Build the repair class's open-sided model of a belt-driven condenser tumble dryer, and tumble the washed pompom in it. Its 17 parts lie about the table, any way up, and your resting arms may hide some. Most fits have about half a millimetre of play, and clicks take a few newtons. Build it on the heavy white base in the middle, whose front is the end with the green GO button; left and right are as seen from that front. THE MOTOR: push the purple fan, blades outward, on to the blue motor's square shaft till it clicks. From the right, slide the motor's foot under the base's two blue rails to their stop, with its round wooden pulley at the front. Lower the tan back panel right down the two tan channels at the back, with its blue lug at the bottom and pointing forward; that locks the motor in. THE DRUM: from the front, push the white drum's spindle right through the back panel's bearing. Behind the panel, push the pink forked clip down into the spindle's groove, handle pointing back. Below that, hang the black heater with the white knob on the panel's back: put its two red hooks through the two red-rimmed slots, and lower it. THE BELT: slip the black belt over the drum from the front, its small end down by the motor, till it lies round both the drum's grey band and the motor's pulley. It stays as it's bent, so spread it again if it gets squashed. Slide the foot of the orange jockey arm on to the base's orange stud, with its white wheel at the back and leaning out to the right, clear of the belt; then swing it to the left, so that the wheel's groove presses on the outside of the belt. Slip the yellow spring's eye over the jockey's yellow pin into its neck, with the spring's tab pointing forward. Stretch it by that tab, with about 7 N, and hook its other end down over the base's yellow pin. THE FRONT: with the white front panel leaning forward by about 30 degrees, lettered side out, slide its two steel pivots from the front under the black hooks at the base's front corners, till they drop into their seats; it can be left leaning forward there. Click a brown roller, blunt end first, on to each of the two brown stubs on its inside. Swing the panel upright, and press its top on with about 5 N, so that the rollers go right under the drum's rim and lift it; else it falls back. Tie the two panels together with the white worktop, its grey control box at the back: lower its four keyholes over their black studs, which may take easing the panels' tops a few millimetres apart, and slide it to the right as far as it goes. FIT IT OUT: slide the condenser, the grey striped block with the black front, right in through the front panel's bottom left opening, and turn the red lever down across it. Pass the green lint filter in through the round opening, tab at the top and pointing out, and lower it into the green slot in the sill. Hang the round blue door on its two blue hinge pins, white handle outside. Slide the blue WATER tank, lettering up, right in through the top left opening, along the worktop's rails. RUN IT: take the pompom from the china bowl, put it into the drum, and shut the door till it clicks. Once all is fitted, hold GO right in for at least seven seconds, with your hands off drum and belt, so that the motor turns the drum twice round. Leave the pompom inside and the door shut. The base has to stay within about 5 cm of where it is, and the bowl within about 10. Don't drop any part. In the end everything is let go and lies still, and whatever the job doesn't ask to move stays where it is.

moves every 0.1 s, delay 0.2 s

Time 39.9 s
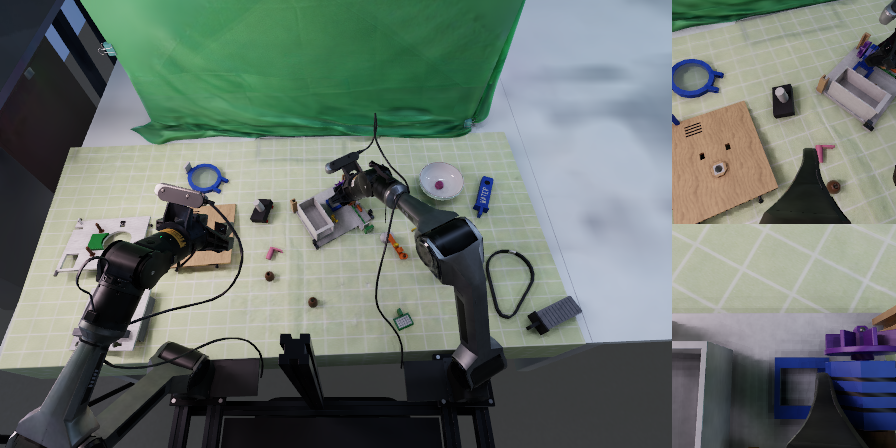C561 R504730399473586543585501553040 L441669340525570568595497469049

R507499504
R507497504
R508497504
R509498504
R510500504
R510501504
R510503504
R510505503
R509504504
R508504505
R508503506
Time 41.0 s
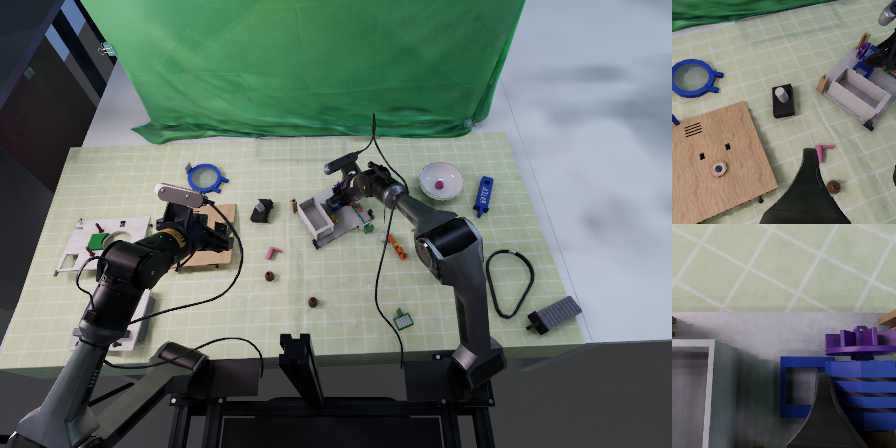C561 R504730399472586542585501553040 L441669340525570568595497469049

R508502506
R508501506
R508500506
R508499507
R509498507
R508499506
R508499505
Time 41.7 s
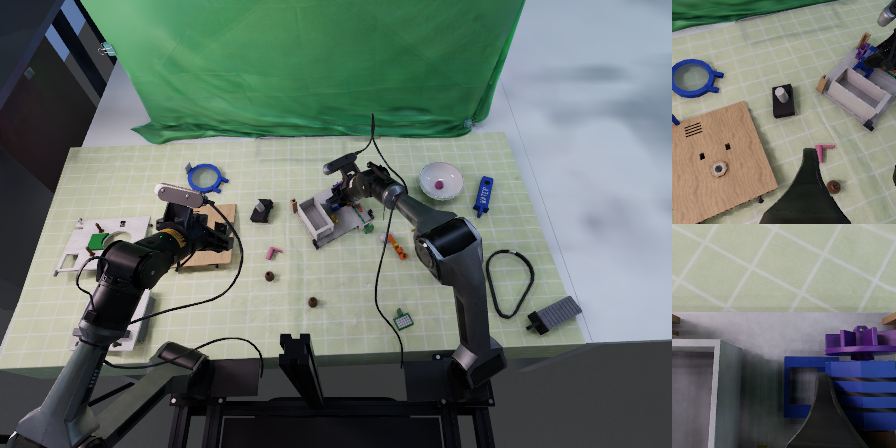C561 R503730398472587542585501553040 L441669340525570568595497469049

R507500505
R507501504
R508500504
R508500505
R509501505
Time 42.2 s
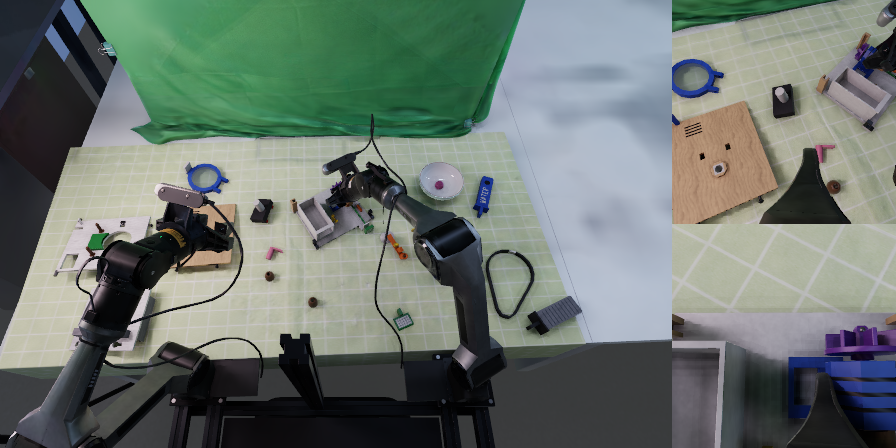C561 R502730398472587542585502553040 L441669340525570568595497469049

R509501505
R509500505
R509500505
R507500504
R506500503
R506500503
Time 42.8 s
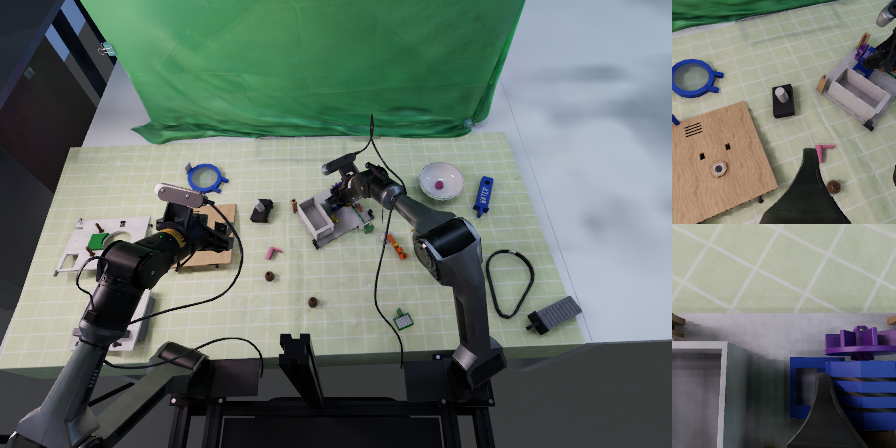C561 R502730398472587542585502553040 L441669340525570568595497469049

R504500502
hold
hold
hold
hold
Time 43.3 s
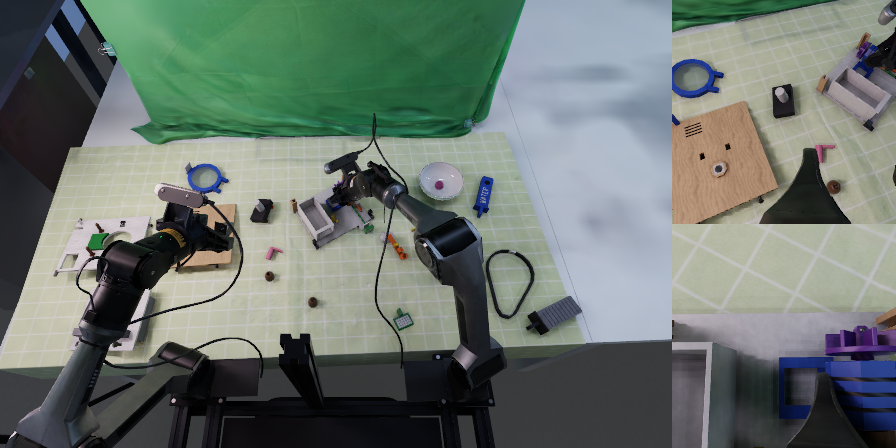C561 R504730399473587542586501552040 L441669340525570568595497469049

R497500498
R494501496500500501490
R492501495
R491500494
R490500494
R488500493
R487500492
R487500492
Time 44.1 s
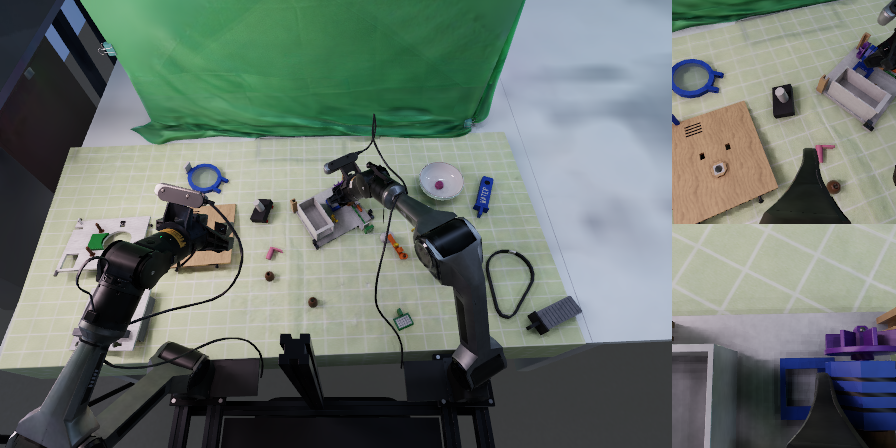C561 R503730398474586543586501551040 L441669340525570568595497469049

R488500492
R489500493
R489500493
R489500493
R490500493
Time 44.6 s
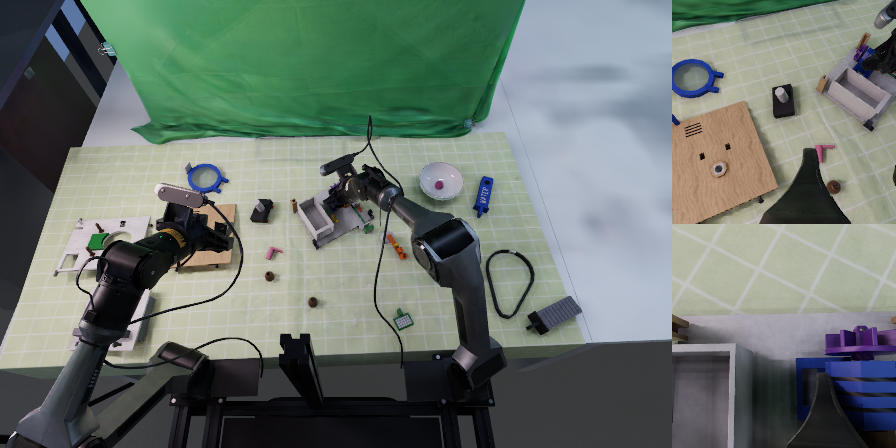C561 R501730397474586543586501551040 L441669340525570568595497469049

R491500494
R493500496
R494500496
R494500496
R494500496
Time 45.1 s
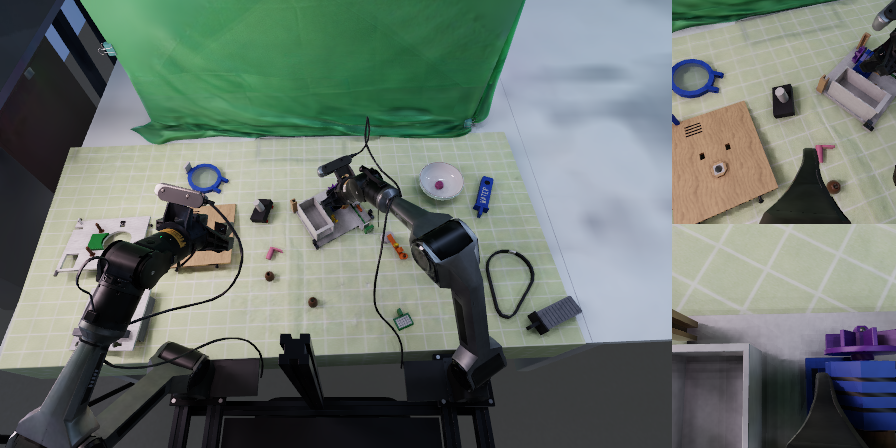C561 R500730396474586543586501551040 L441669340525570568595497469049

R495500497
R496500498
R498500499
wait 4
R501500500500500500514
R503500501500501500509
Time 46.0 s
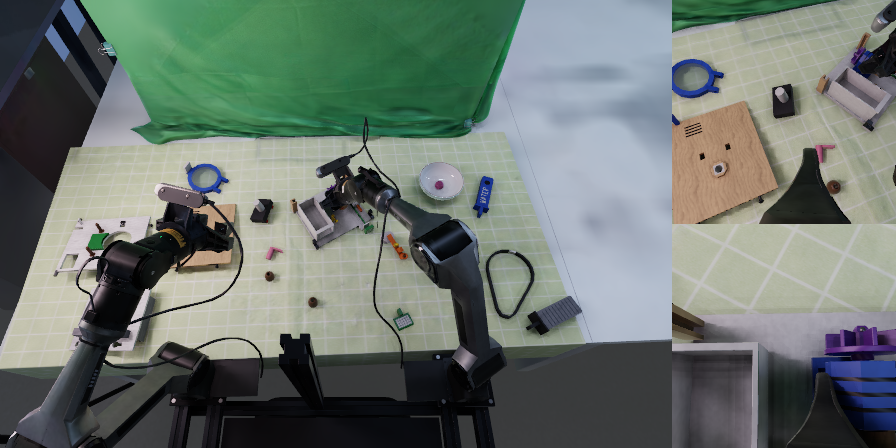C561 R499730396473586543586501551040 L441669340525569568595497469049

R503499501
R505498503
R505498504
R505498504
R505498504
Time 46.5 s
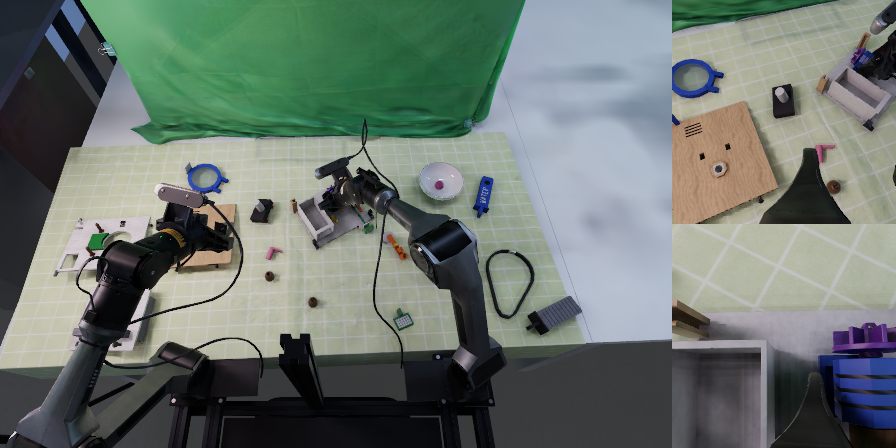C561 R498730395473587542586502551049 L441669340525569568595497469049

R505498504
R504498503
R503498502
R502498502
R502498502
R502499502
R502499502
R502499501
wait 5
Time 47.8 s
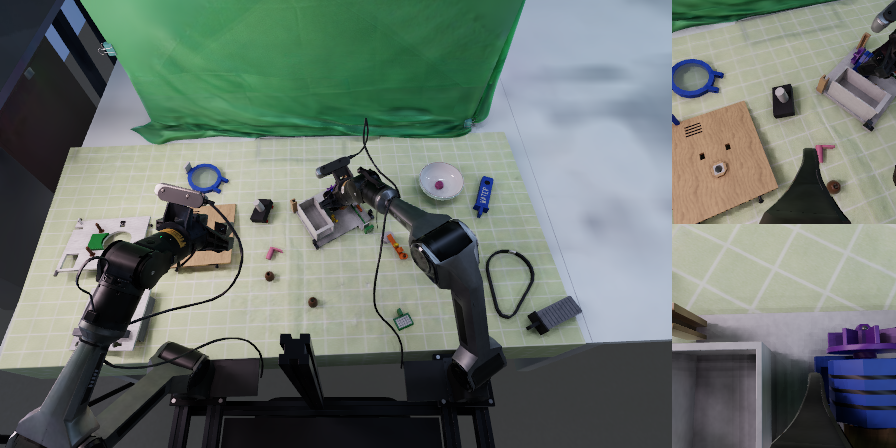C561 R499729395473586543586502551049 L441669340525569568595497469049

R500497498 L498505505497499501500
R501495496 L496510510495498502500
R503490493 L491519517490495504500
R504488491 L488530523485493504500
R504489490 L487531522485493504500
R505489490 L485533520484493504495
R506489489 L483534519483493504495
R506490489 L484532516483493503500
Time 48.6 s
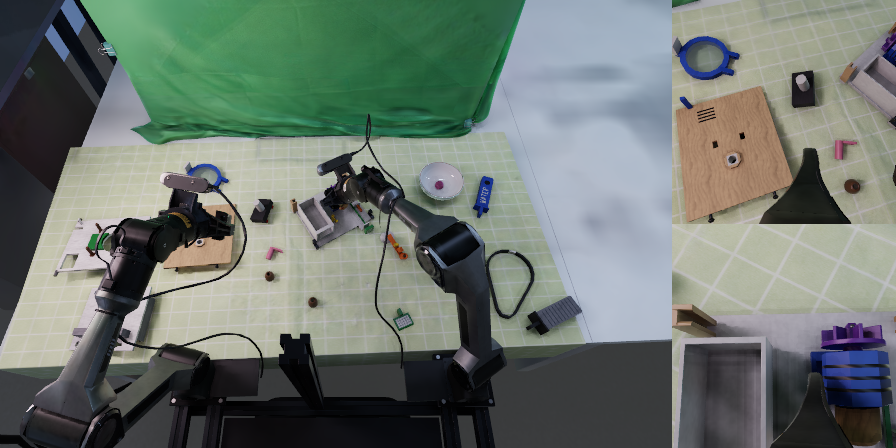C561 R500723394472585544586502551049 L436677349515579559597499477046

R510485489499501500500 L482535514483493503500
R515481489500502501500 L480536513482492503500
R516480490 L480534511483493502500
R519476489501503502500 L479535509483493502500
R522474487502503503500 L478536507483493502500
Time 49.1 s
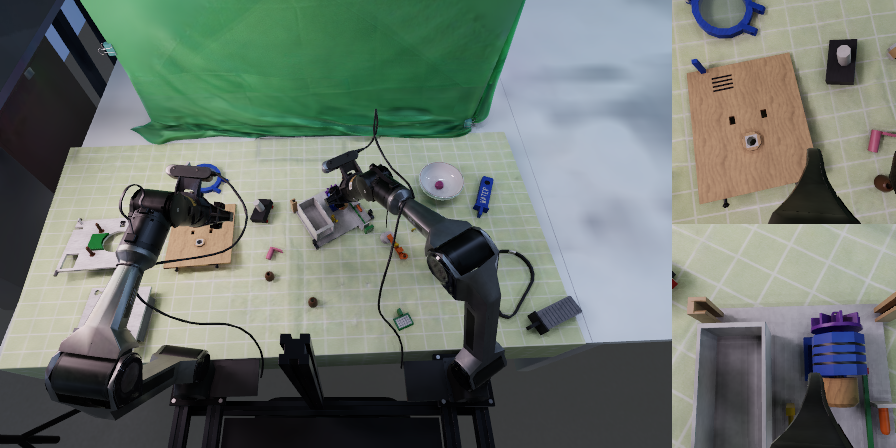C561 R504715391472584546587502550049 L429691357506591541599499488044

R523473486502503503500 L478536506483493501500
R524472485503503503500 L477537504483493501500
R524472483503504503500 L475538502483493501500
R524473482503504503500 L476538500483493500500
R525475481503504503500 L475538497482493500500
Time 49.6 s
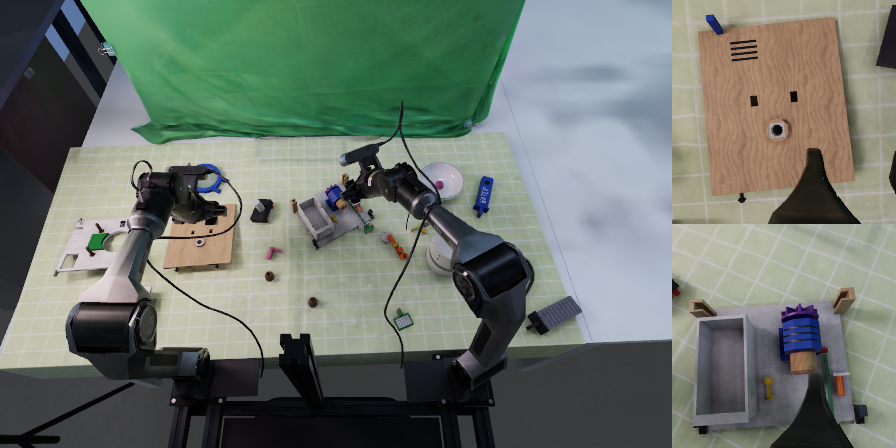C561 R514702386472581552589502545049 L420704361501597522600500499044

R526476480503504504500 L475538495482493499500
R525478479503504504500 L475538493482493499500
R525479477504504504500 L484526493487495499500
R525479476504504503500 L492513493492498500500
R525481476505504503500 L497504494496499500500
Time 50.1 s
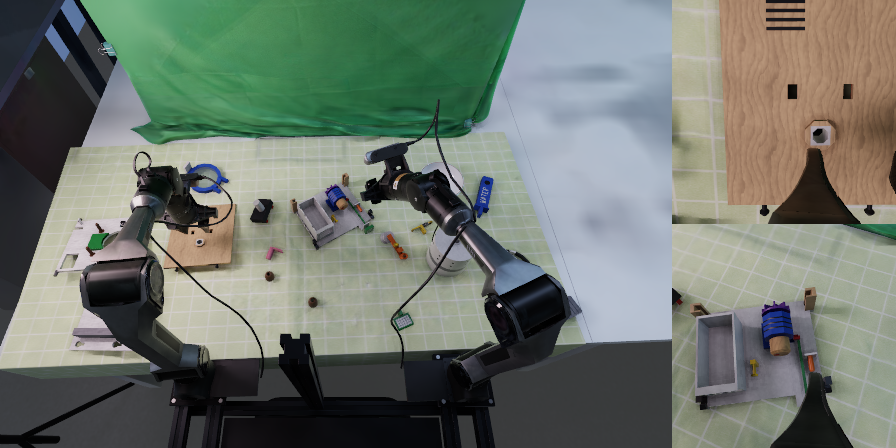C561 R525690378471575559592504540049 L411719362500600503600499509044

R525482475505504504500 L499502494497500500500
R525484472505504504500 L499502494497500500500
R524485473506504504500 L499502494497500500500
R523487471506504504500 L499502494497500500500
R523489471507505503500 L499502496
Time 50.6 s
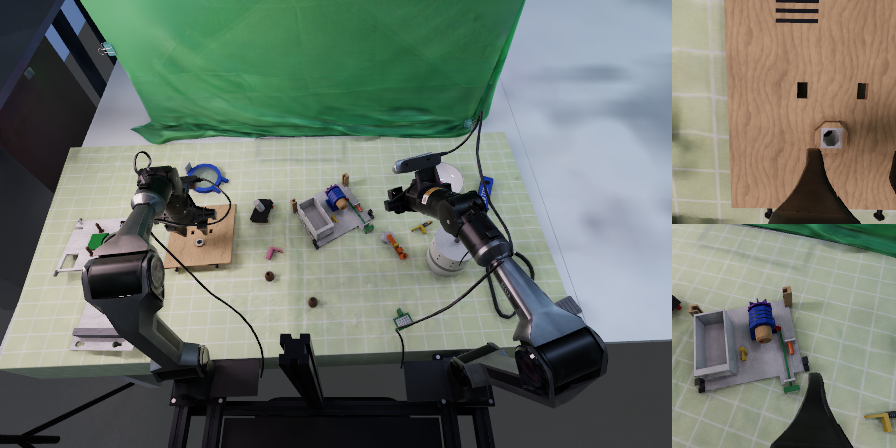C561 R537681367472569567594505534049 L410719362500600502600500509044

R521491472506504503500 L499502497
R514494481504503503500 L500502498
R512497484504503503500
R509500485503502502500
R509501485503502502500
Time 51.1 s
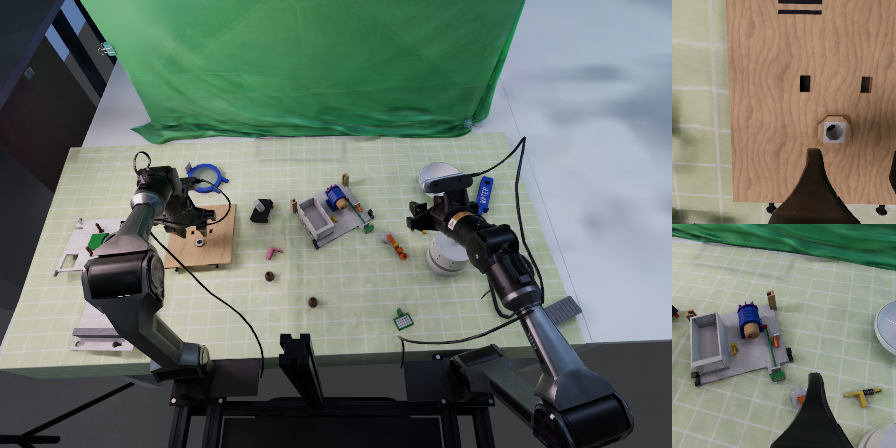C561 R545676356474561575596506529049 L410719361500600500600500509044

R507500488503502502500
R506500490503502502500
R504500492502501501500
R504500494502501501500
R504500494
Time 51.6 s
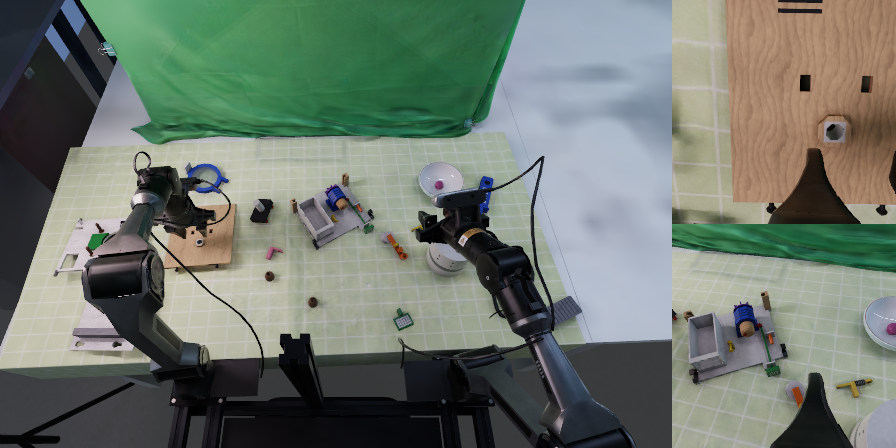C561 R549676350475557578596506526049 L410720360500600500600500509044

R504501494501501501500
R503501494501501501500
R501503496
R500503499
R499503500
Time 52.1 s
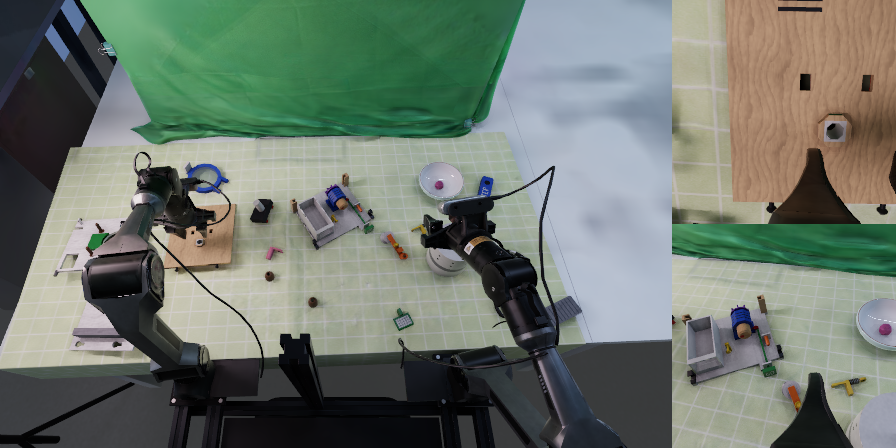C561 R551675348476555580597506525049 L410720360500600500600500509044

R499502501
R499502501
R499502501
R499502501
R499502501
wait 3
L499508500
L499515500
L499513500
L498513503
L498512503
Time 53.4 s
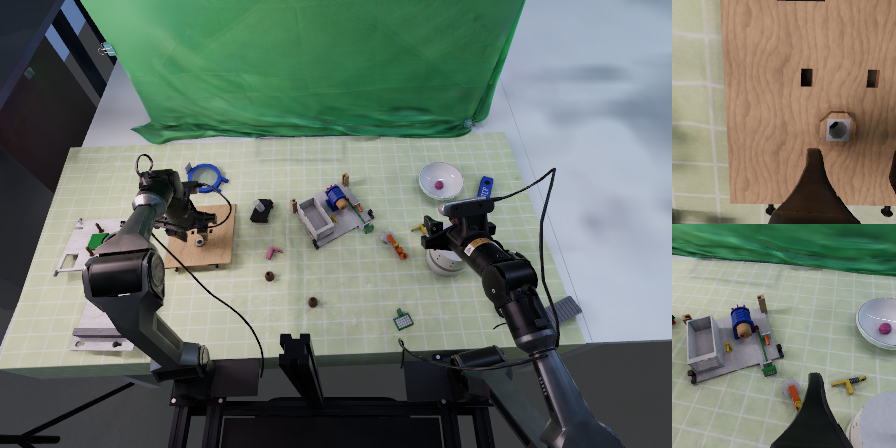C561 R551675348476555580597506525049 L410723359500600497600500509044

L498512503
L498510503
L498508503
L498508503
L498506503
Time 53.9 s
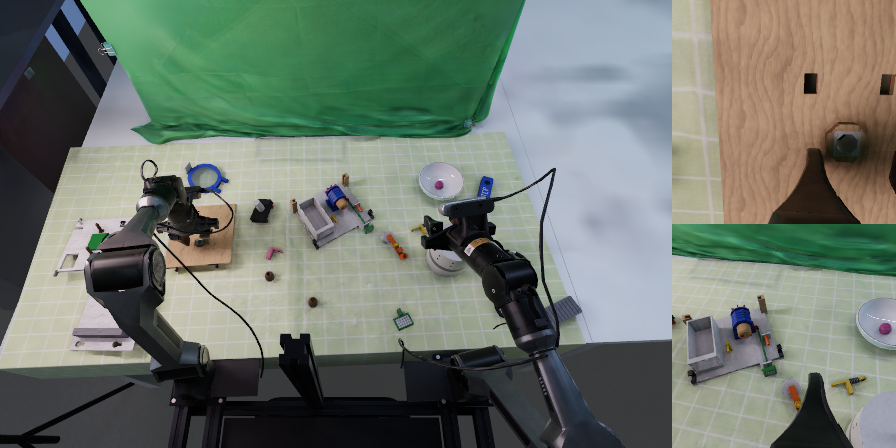C561 R551675348476555580597506525049 L410728359500600498600500509044

L499506503
L499507502
L499506502
L499503502
L499501503
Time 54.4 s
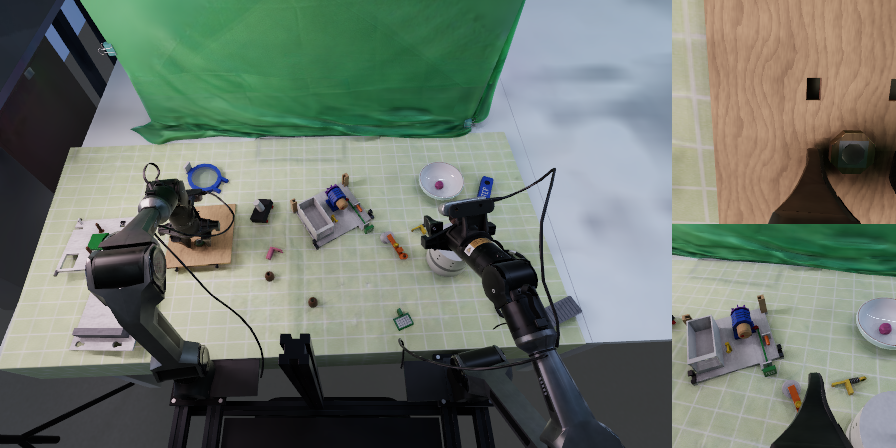C561 R551675348476555580597506525049 L410731359500600498600500509044

L499500503
L499500503
L499500503
L499500502
hold
hold
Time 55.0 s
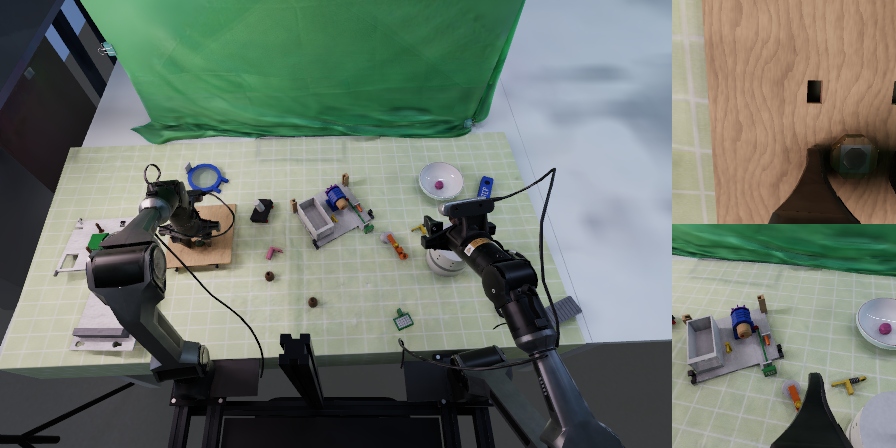C561 R551675348476555580597506525049 L410731360500600498600500509044

hold
hold
L500500500500499500470
L500500500500499500470
L500500500500500500484
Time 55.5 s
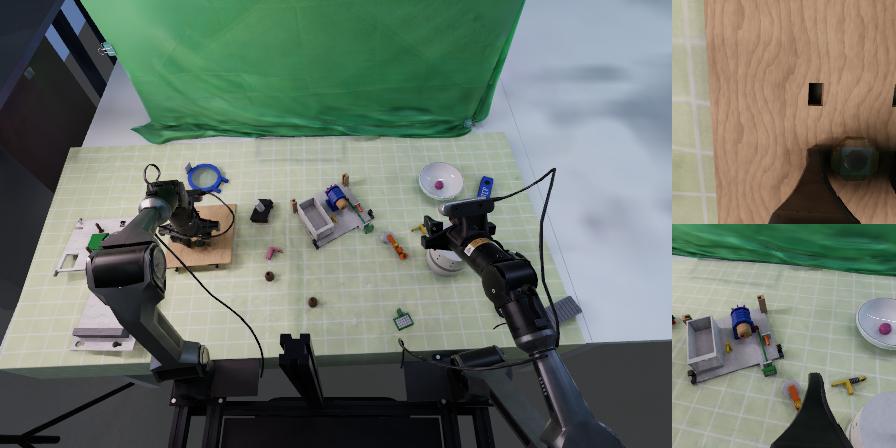C561 R551675348476555580597506525049 L410731360500600499600500509030

L500500500500500500490
L500500500500500500490
L500500500500500500490
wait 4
R493500502501498503500 L500496500
R486500504501497505500 L501493500
R473499508502495510489 L500486500
R463498511502493513489 L499480502
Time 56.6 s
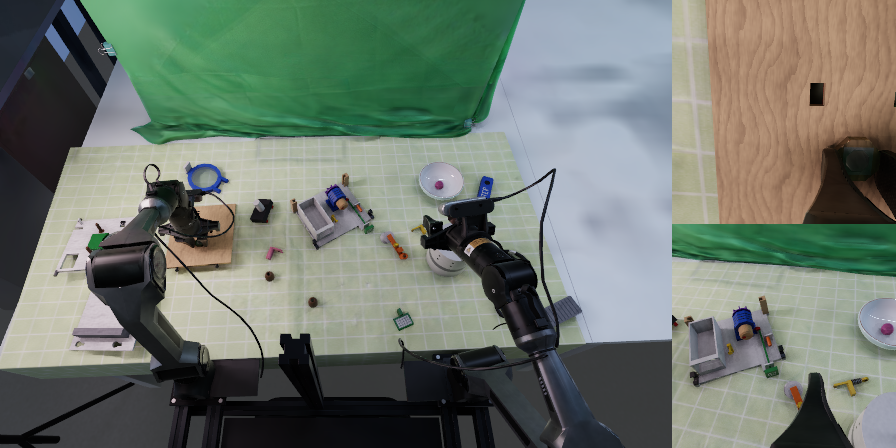C561 R549675348474553581596509525049 L410731360500600499600500509026

R466500511501494513494 L499478503
R464501510500495514491 L500473504503500500490
R461501509500495516492 L500469504504500500490
R467501508500496513500 L500471503504500500490
R467502507498497514492 L509467508507497499490
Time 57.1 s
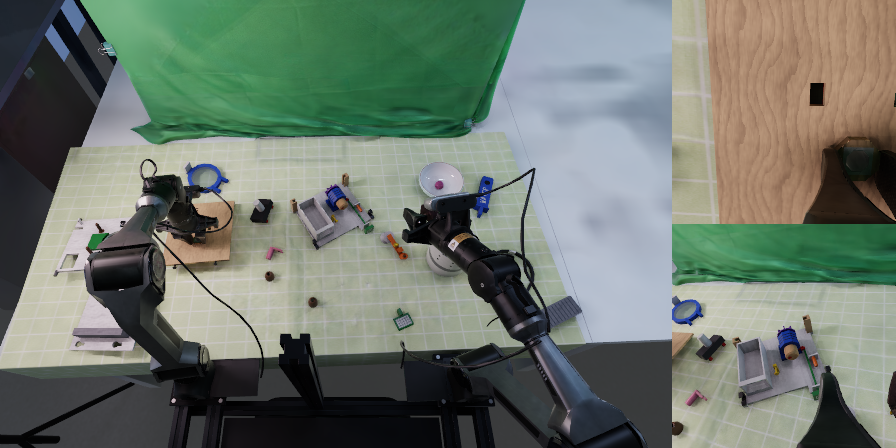C561 R535674352458545579591525534031 L410725360500600499600500509026

R465503507498497514492 L518464512509495497490
R469504506498498512500 L519466513510494496490
R468510502495498512500 L529470514510492494490
R465517498492497511500 L536473514509490492490
R466518496492497511500 L537476514509489491490
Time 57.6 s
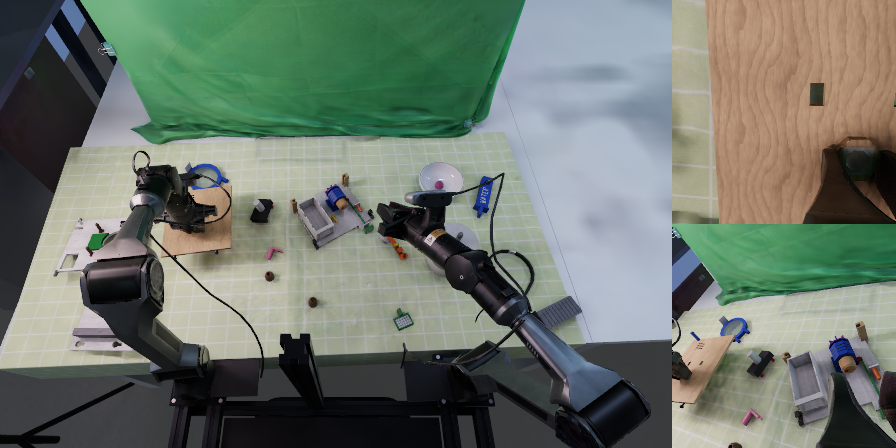C561 R521675354447538576583543536024 L413715363502600508599497516026

R468513500495501513500 L541476513508489489490
R470507503498504516500 L543476513508488488490
R475503505501505515500 L540478513508489489490
R475510502499507515500 L541477512508489488490
R472518497498508514500 L544477512507488487490
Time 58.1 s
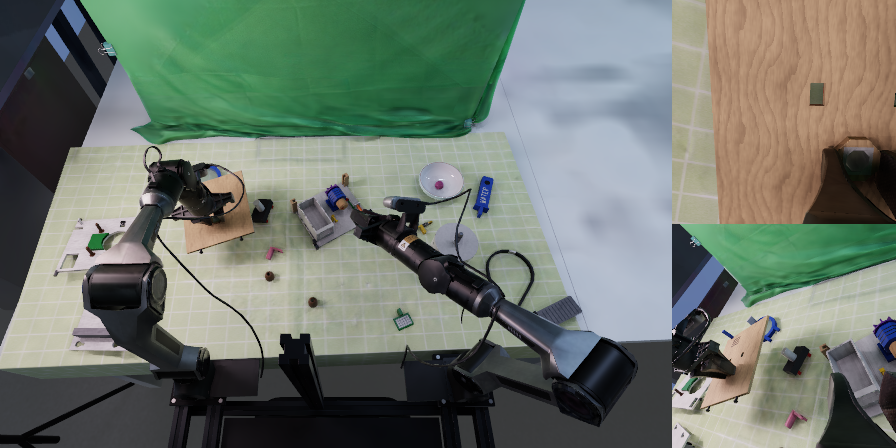C561 R508680354441532574573561531024 L428710367512598514594484531026

R476521496497508512500 L540477511507490488490
R483526493497510510500 L542477510506489486490
R486529490497511507500 L544476508505489485490
R491527490498511505500 L540477507505490487490
R496518495498507502500 L542477505504490486490
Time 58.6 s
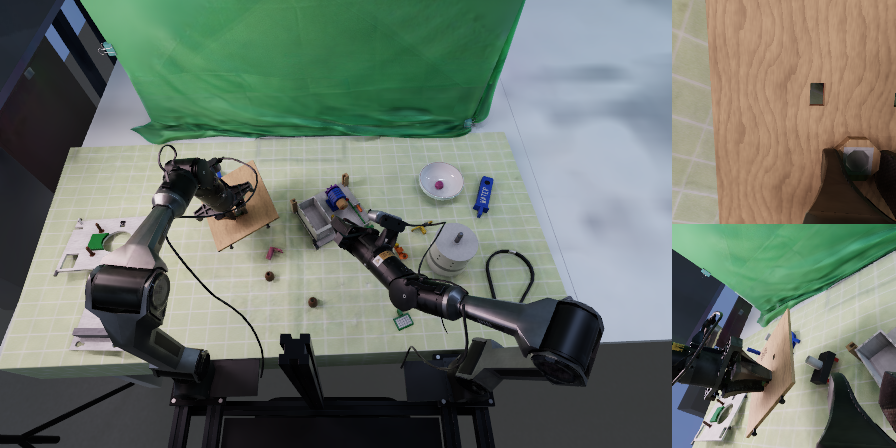C561 R499688351446525580565573521024 L443706369523595520585470544026

R499508498499504501500 L545476504503489485490
R500504500 L540477504503491486490
R500503500 L542477502502490485490
R498503500 L544477500501490484490
R498504500 L539478500501491486490
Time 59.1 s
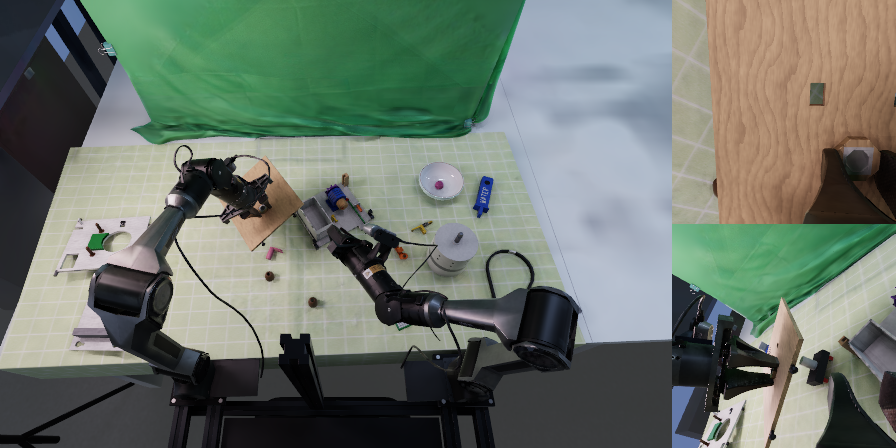C561 R498692350451524584564576516024 L458703369534591523572459556026

R499503500 L539479498500491486490
L537480498500492486490
L536481498500493486490
L527483499501495489490
L522489498501496491490
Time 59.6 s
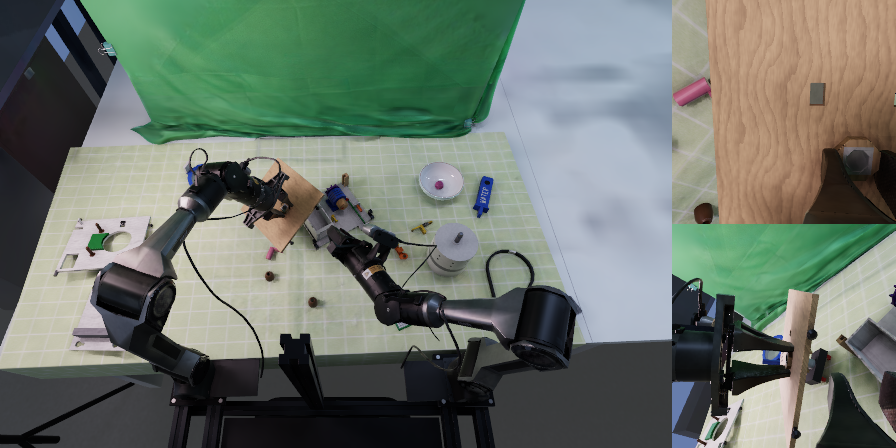C561 R498693350451525583564575515024 L471700367545586524557451567026

L519494498500496492490
L518496497500496493490
L516496497500497494490
L515496498500497494490
L514496498500498494490
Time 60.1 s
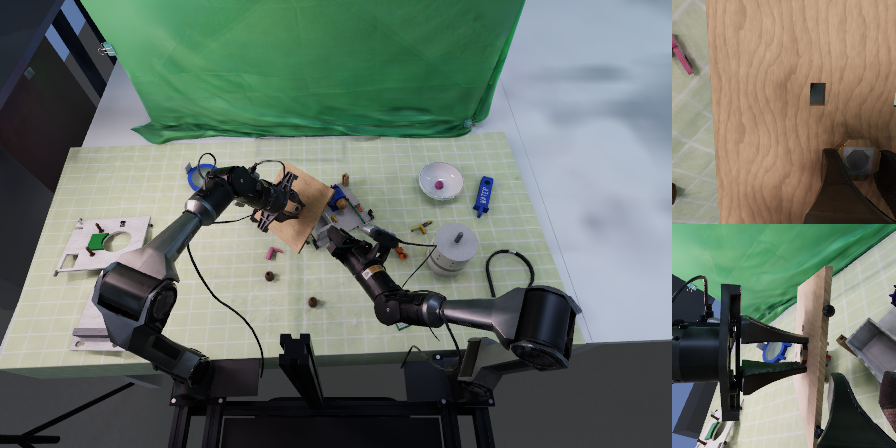C561 R498693350451525583564575515024 L477700366550583525549449571026

L514496498500498495490
L514497498500498495490
L512496499501498496490
L509495500501499496490
L507494500501500497490
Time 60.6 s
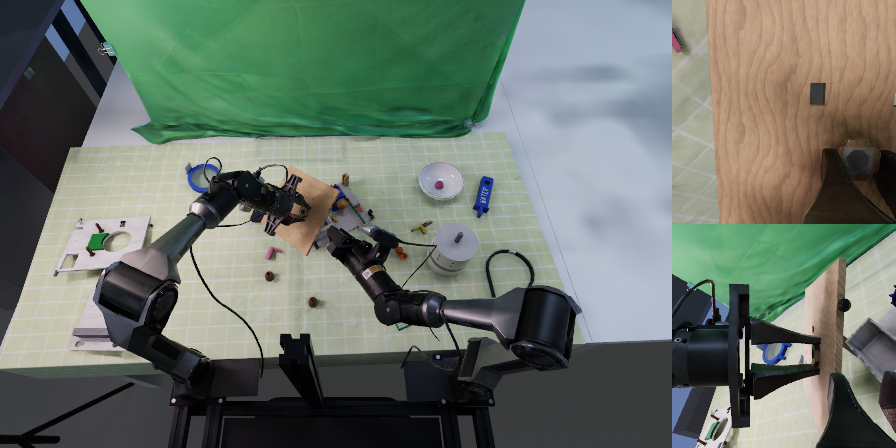C561 R498693350451525583564575515024 L481701365553581525545449573026

L506494500501500497490
L505494500
L505494501
L504494501
L503495500
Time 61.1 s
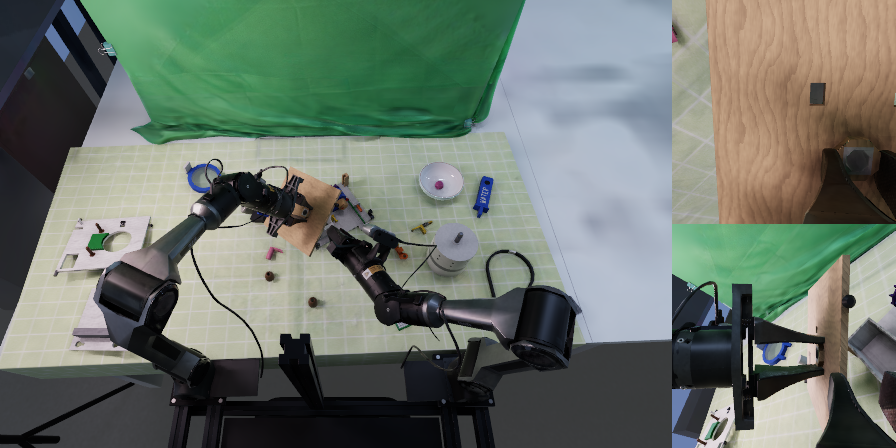C561 R498693350451525583564575515024 L482701365554580525543448574026

L502496500
L502496501
L501496501
L500497501
L500497501
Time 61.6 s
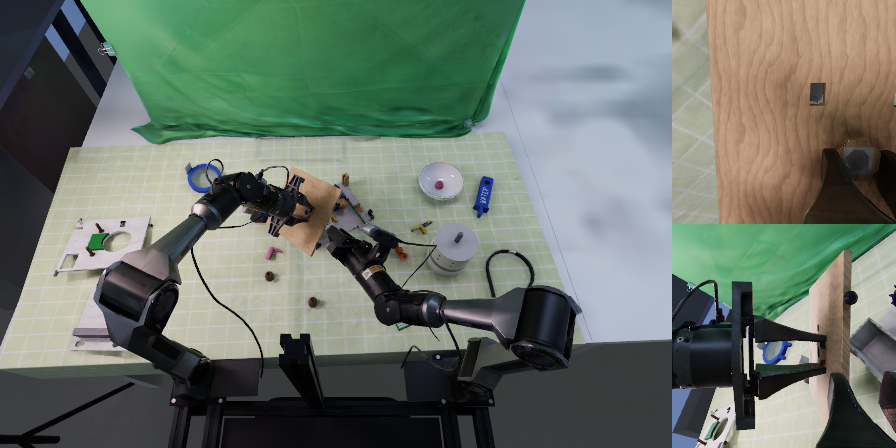C561 R498693350451525583564575515024 L482701365555580525543447573026

L500497501
L500498501
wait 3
R494503505501498500500
R488505509
R489504508
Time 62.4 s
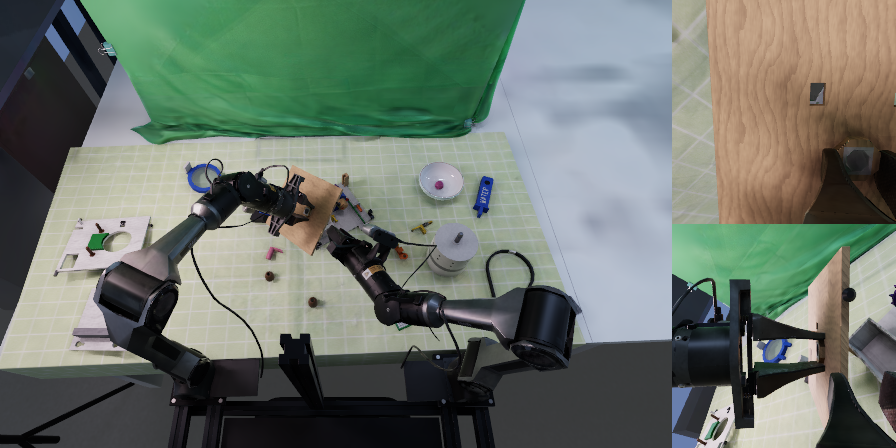C561 R497693350450525583565574516024 L482700365555580526543447573026

R491500511
R493498514
R493499515
R493499513
R495499508
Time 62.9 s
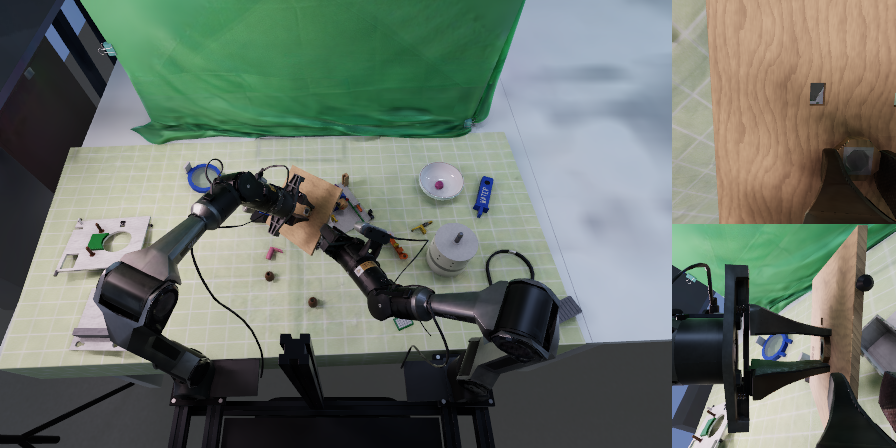C561 R493696354449525582565574518024 L482700365555580526543447573026

R496499507
R496499508
R497499507
R497499507
R496499508
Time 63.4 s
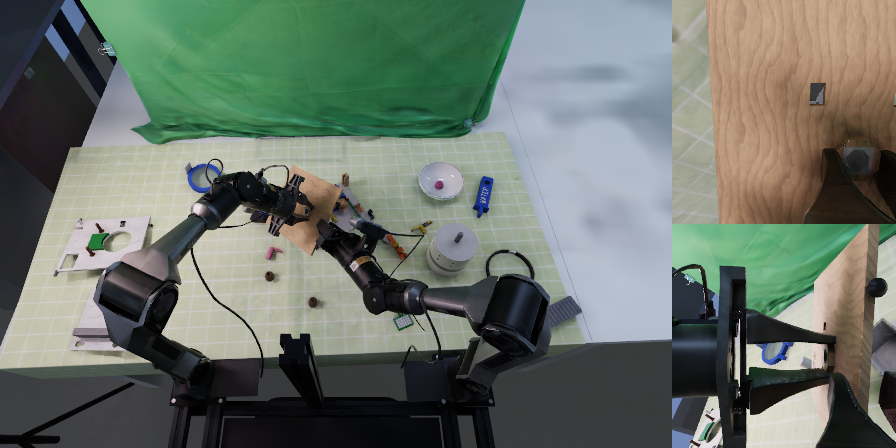C561 R492696356449525582565574518024 L482700365555580526543447573026

R496498507
R498498505
R499497503
R500497503
R500497503
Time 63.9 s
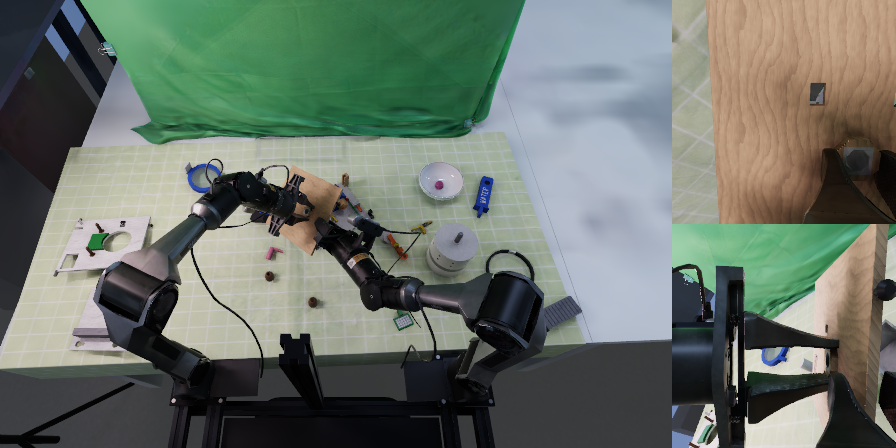C561 R491697358449525582565574518024 L482700365555580526543447573026

R500497503
R500498502
hold
hold
hold
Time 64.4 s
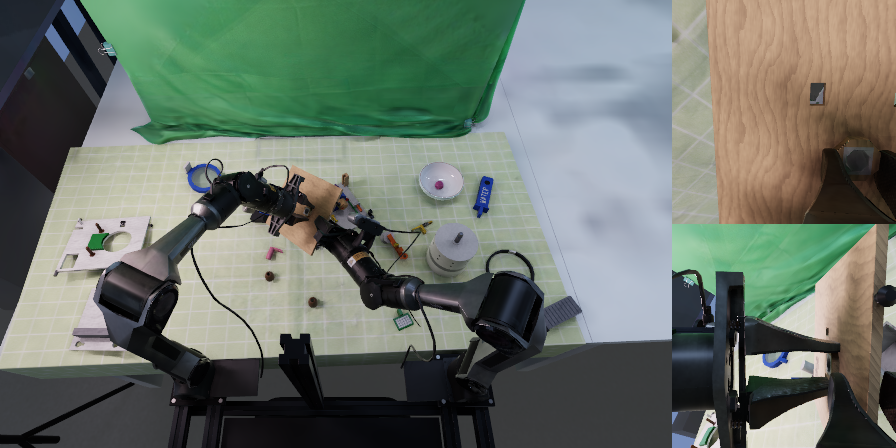C561 R491696358449525582564575517024 L482700365555580526543447573026

R500500500500499501477
R500500500500499501477
R500500500500500500491
hold
hold
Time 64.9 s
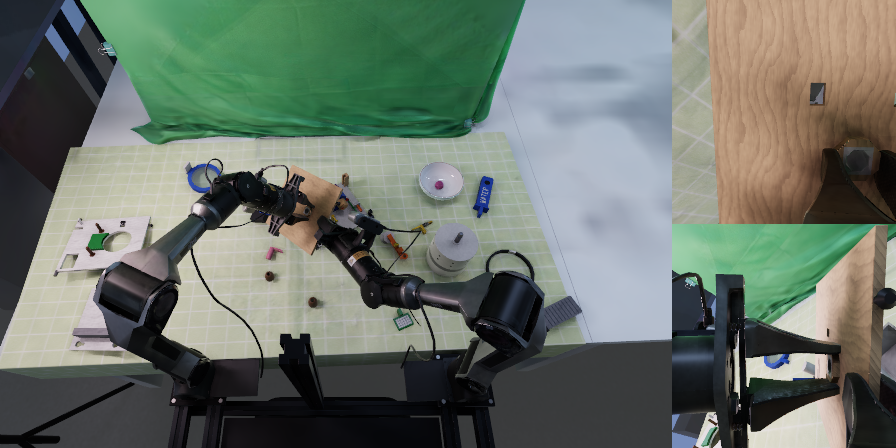C561 R491696359449524582564575518006 L482700365555579526542447573026

hold
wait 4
L500500499500500500514
L500500499500500500511
L500500499500500501506
R500497500 L500502499
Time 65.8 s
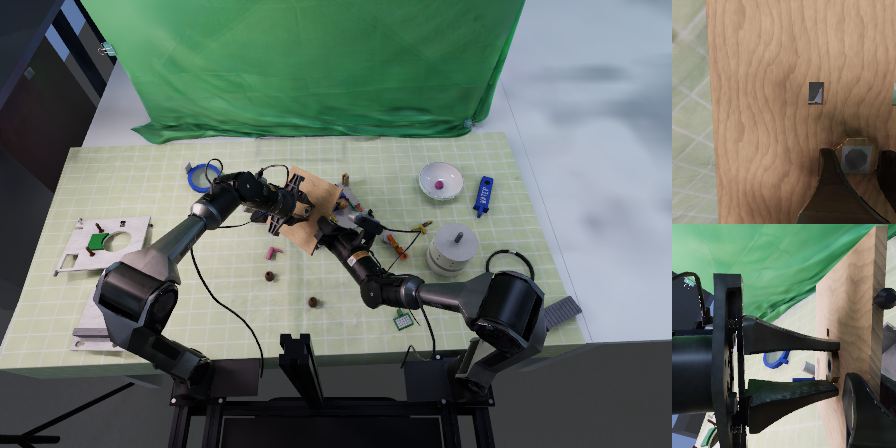C561 R491697359449526582564575516006 L482700365555579527542446573036

R500497500 L500503499
R500497500 L500503499
R500497500 L494495496
R500497500 L489487494
R500497500 L484480491
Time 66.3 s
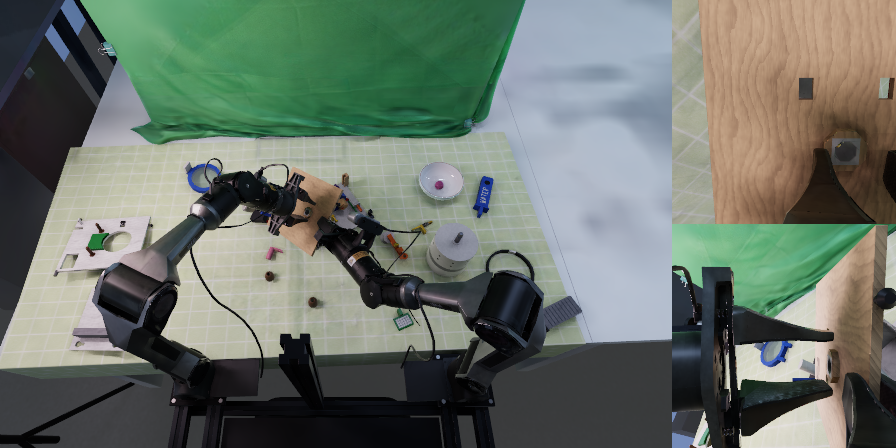C561 R491697359449526582564575516006 L482699365555579527543446572036

R500498500 L482477491
L486485493
L491494496
L495500498
L496501499
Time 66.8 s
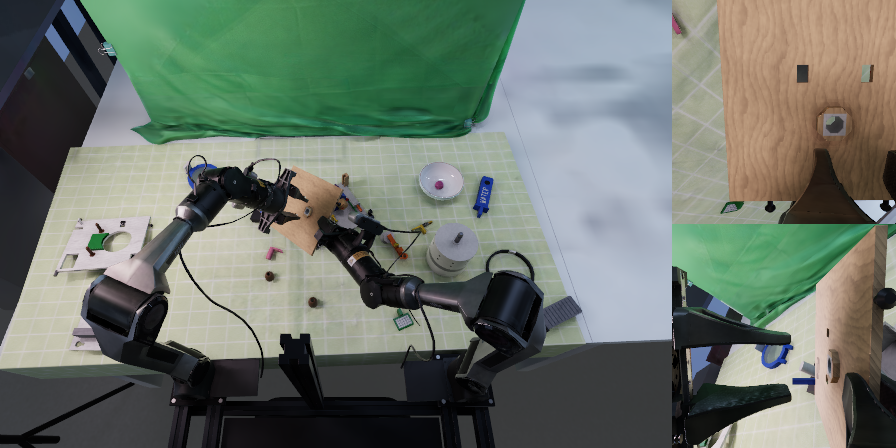C561 R491697359449525583564575517006 L478692363555579527543445572036

L497501499
L497501499
L497500499
L498500500
hold
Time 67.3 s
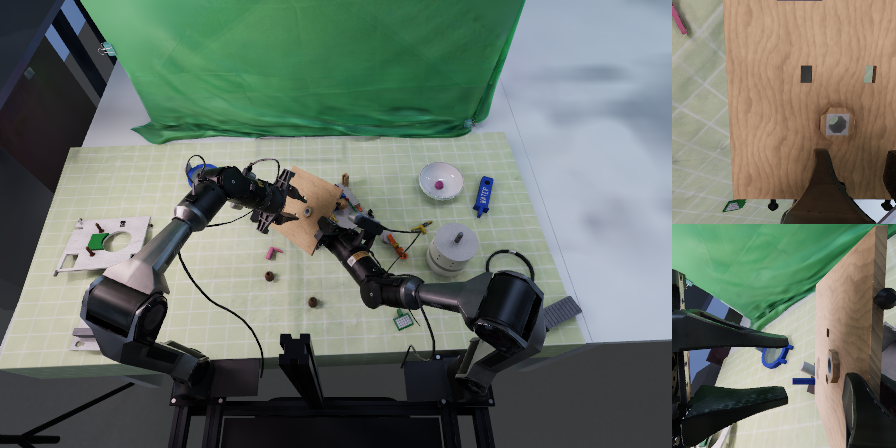C561 R491697359449525582564575517006 L478692362555580526543446572036

hold
hold
R508497500499499499496 L499497499
R517494501497499497496 L497495498
R527489497496496492496 L494492495503503502500
R535486495496494488496 L491489493506506504500
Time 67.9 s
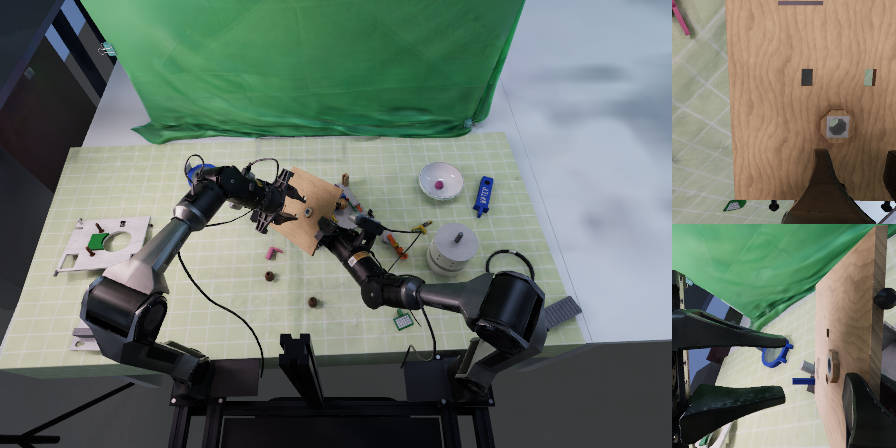C561 R492696358449526582565574517006 L477691362555580526543447573036

R532488493497493488496 L492491494506507505500
R527489489499489485496 L492493493509511507500
R522489485500486483496 L492494492512514509500
R518488483503484482496 L492495491514516510500
R514486483505484482496 L492497490514517511500
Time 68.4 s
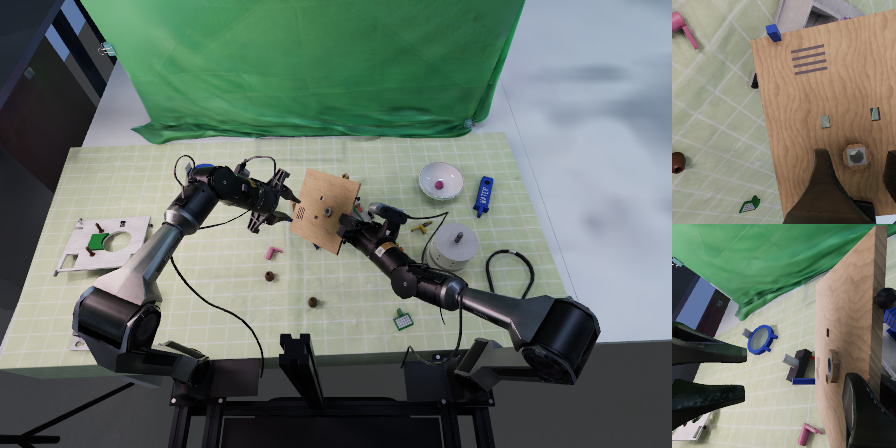C561 R505689356445536575573564523006 L474687360552580529553443562036

R510487482506483483496 L493500489514518512500
R506487482507482484496 L494501489514519512500
R504486484509482485496 L495501490514519512500
R504486486510482486496 L495500491514518512500
R503486488511483487496 L495500492515518512500
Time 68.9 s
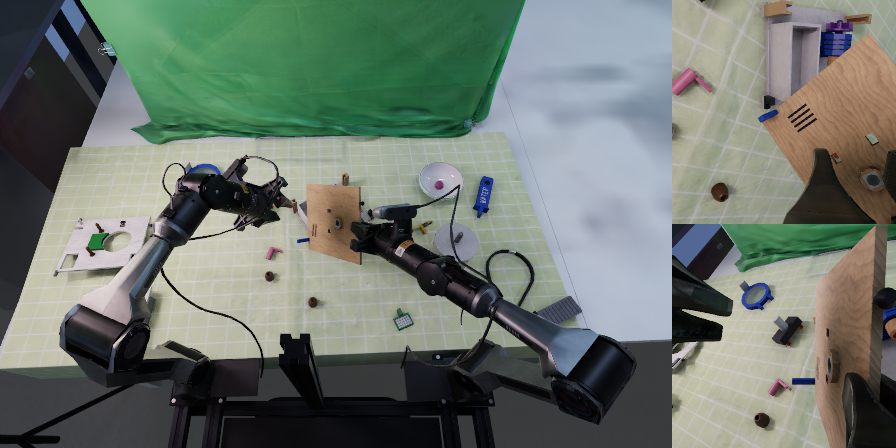C561 R509686348439545565579541546006 L469684356547582533574443536036

R501485487511483488496 L495500493515518511500
R500485487510484487496 L495499493515518511495
R501486488510484486496 L496499494515518512495
R501488489511484485496 L496499494515518512495
R502489490511484485496 L496499495515518512500
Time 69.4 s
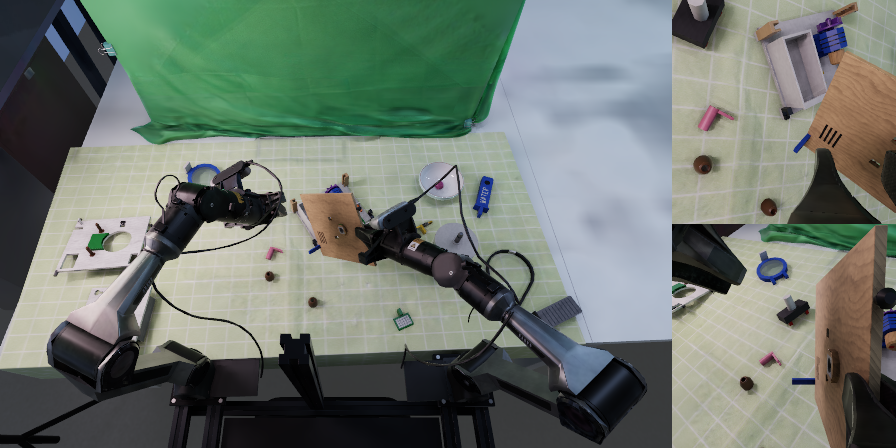C561 R510682344434548557572518567006 L466683353543582538587451507032

R501489490510484486496 L495499495514518512500
R501488491510484486496 L496499495514517513500
R501489492510485485496 L496499495515517513495
R502489493510485485496 L496499495515518513495
R502490495510485485496 L495499496515518513495
